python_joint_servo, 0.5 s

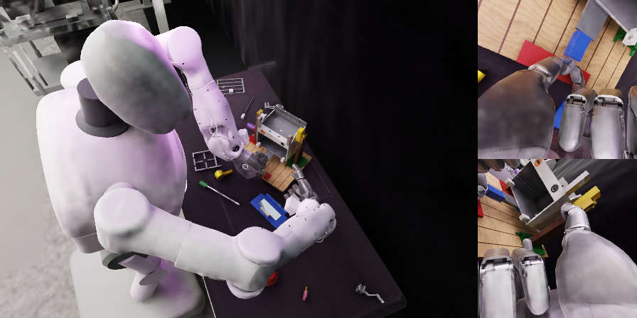R joints 85 -38 -23 57 24 29 -24, 515 -99 124, -12 99 10, -15 -12 98, 68, tips -61 -55 199, -58 -135 199, -27 -77 96, -7 -80 91, 11 -88 81. L joints 107 -9 -52 97 -135 10 -22, 446 3 58, 69 22 -69, 27 -96 -4, 0, tips -41 91 185, -42 96 186, -27 77 97, -6 80 92, 12 87 83. Camera 120 -559 1063, 22 52 -83, 92 -40 -1
right.servo_j([1.478, -0.660, -0.397, 1.000, 0.422, 0.514, -0.420])
right.gripper.move(0.068)
right.move_thumb(-0.061, -0.055, 0.199)
right.move_index(-0.058, -0.135, 0.199)
right.move_middle(-0.027, -0.077, 0.096)
right.move_ring(-0.007, -0.080, 0.091)
right.move_little(0.011, -0.088, 0.081)
left.servo_j([1.874, -0.161, -0.903, 1.689, -2.351, 0.181, -0.388])
left.gripper.move(0.000)
left.move_thumb(-0.041, 0.091, 0.185)
left.move_index(-0.042, 0.096, 0.186)
left.move_middle(-0.027, 0.077, 0.097)
left.move_ring(-0.006, 0.080, 0.092)
left.move_little(0.012, 0.087, 0.083)

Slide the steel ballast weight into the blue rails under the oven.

right.gripper.move(0.071)
right.move_middle(-0.027, -0.077, 0.097)
left.servo_j([1.888, -0.161, -0.939, 1.606, -2.352, 0.092, -0.348])
